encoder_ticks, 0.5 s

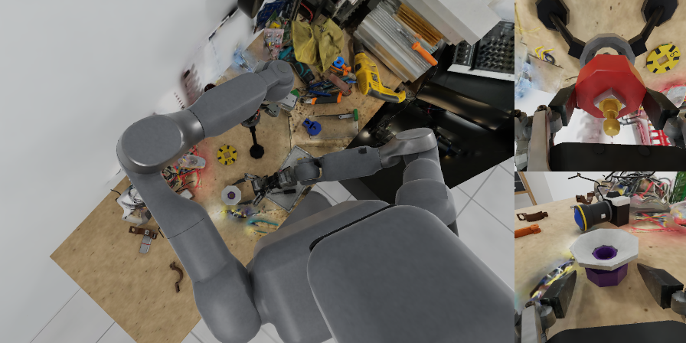R joints -34 51 -58 97 27 8 -8, 236 156 19, 10 93 -35, 99 -10 1, 78. L joints -42 -86 87 -86 -13 31 70, 483 -6 174, 17 19 -97, -72 69 1, 70. Camera 172 95 1094, 11 -5 -99, -39 -92 0
1656,2632,1387,3154,2353,2137,1962,78,1570,1074,3034,1071,1895,2401,2844,70

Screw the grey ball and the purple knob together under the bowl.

1645,2659,1400,3136,2344,2127,1960,78,1570,1074,3034,1071,1895,2401,2844,30
